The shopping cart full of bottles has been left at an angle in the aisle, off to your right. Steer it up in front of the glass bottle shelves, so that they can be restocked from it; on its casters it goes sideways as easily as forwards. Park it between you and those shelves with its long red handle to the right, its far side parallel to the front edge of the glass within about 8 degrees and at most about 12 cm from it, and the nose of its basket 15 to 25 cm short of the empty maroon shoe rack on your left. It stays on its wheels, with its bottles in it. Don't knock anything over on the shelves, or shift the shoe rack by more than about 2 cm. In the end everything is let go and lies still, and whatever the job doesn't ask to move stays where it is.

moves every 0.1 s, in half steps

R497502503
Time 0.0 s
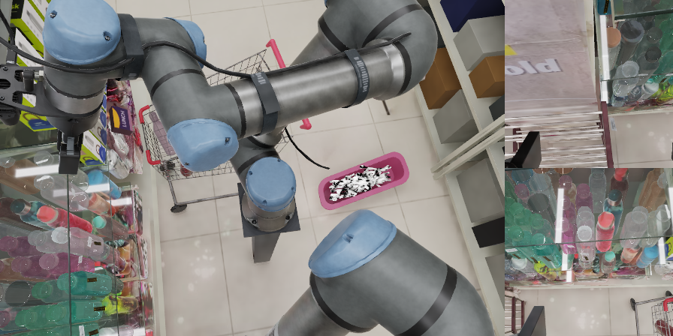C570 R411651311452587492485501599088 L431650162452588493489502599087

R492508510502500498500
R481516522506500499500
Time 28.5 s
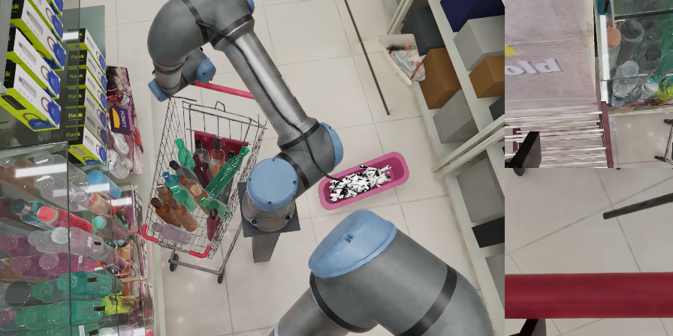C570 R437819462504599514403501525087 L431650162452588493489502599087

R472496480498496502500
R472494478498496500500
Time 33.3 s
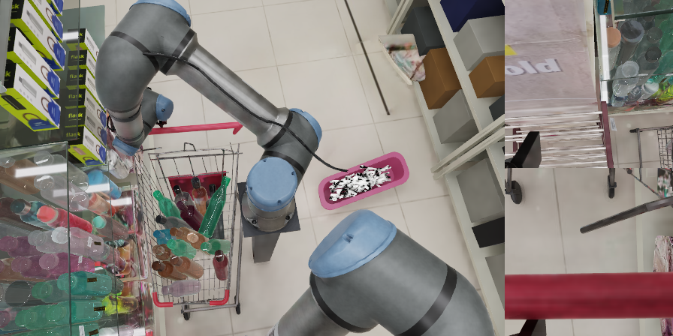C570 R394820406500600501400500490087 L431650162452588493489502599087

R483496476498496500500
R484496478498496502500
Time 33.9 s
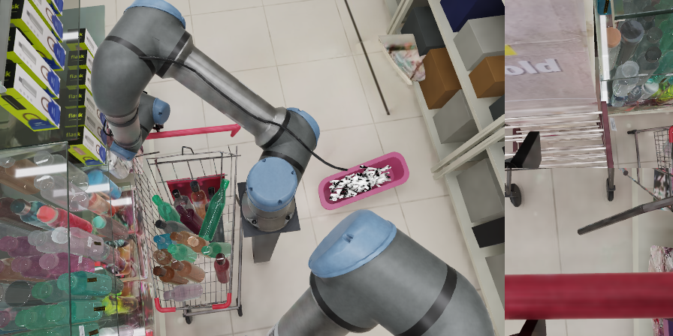C570 R392820401500600500401500488087 L431650162452588493489502599087

R491496492
R493496494
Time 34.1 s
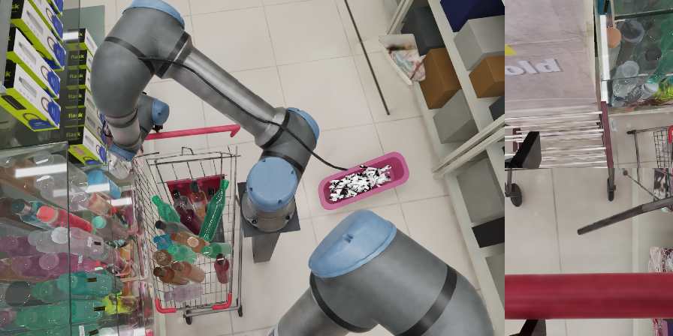C570 R391820400501600500401500487088 L431650162452588493489502599087

R495496495
R496494501
R495492505
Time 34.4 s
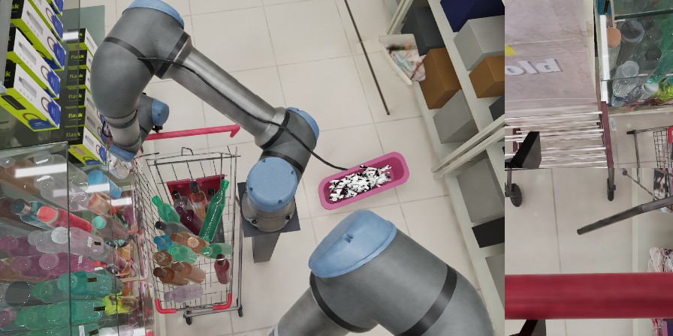C570 R391820400501600499401501487088 L431650162452588493489502599087

R495482513
R492472517
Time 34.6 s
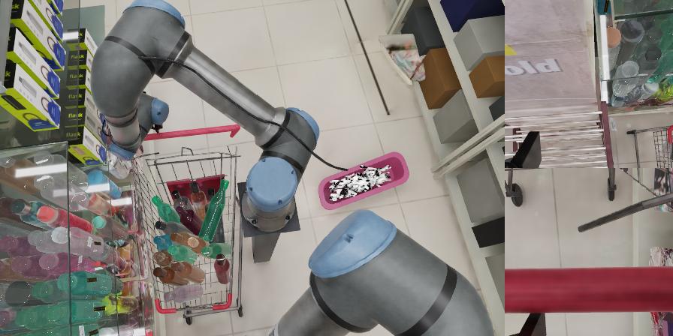C570 R391819401501600499401501487088 L431650162452588493489502599087

R493464515
R494462511
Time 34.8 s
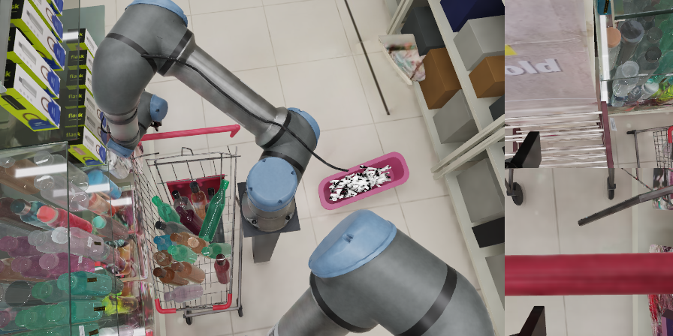C570 R391816402501600499401501487088 L431650162452588493489502599087

R494462511
R496462509
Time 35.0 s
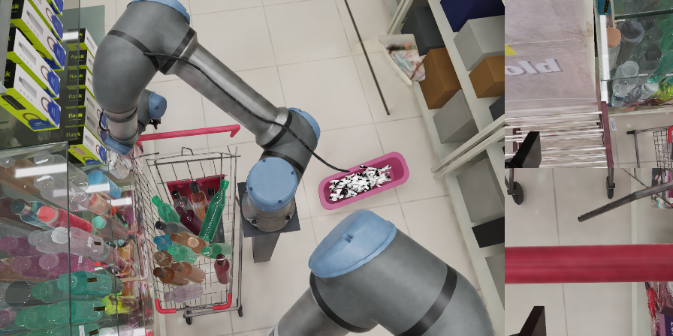C570 R391813403501600499401501487088 L431650162452588493489502599087

R496462509
R496464509
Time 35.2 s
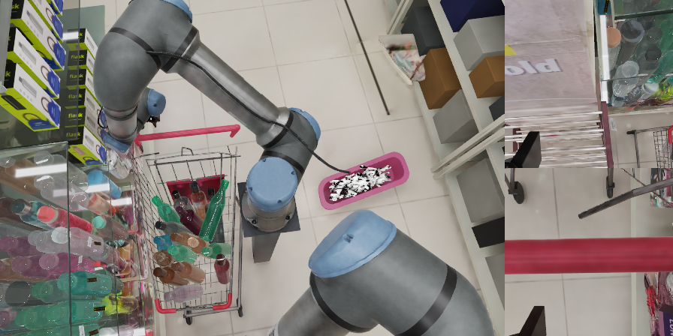C570 R391810404501600499401500487088 L431650162452588493489502599087

R496464507
R497464505
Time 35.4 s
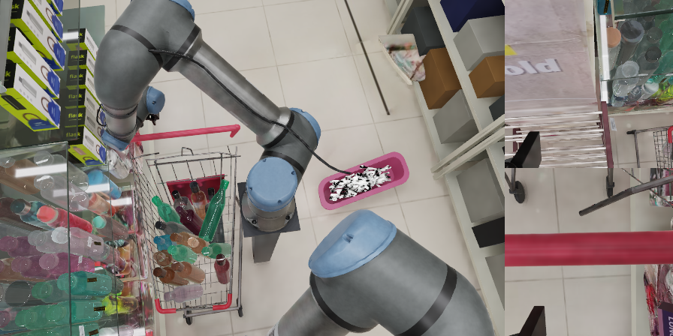C570 R390808404501600499401501487088 L431650162452588493489502599087

R497460505
R497462505
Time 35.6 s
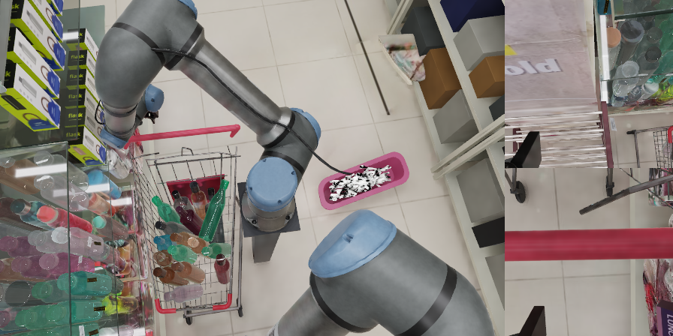C570 R390805404501600499401500487088 L431650162452588493489502599087

R497462505
R497464503
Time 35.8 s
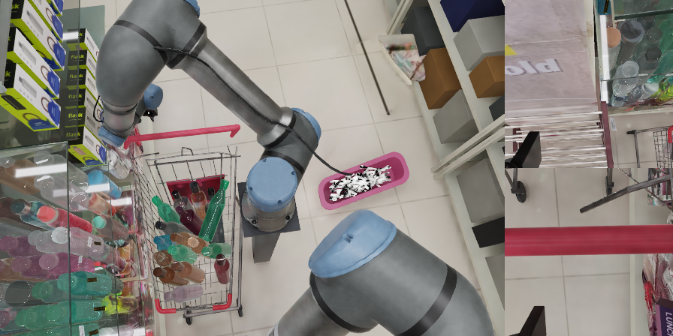C570 R390802405501600499401500487088 L431650162452588493489502599087

R497474503
R498486502
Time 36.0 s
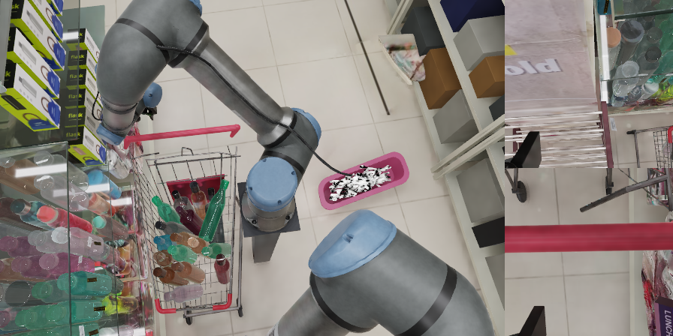C570 R390800405501600499401500487088 L431650162452588493489502599087

R498494502
R496496501
R496496501
R496496501
R498496502
R498496502
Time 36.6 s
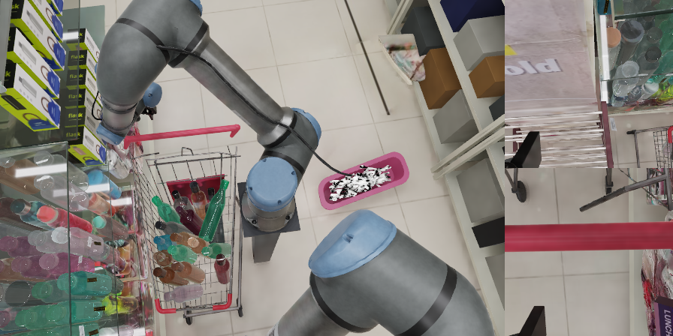C570 R390799405500600500401500487088 L431650162452588493489502599087

hold
hold
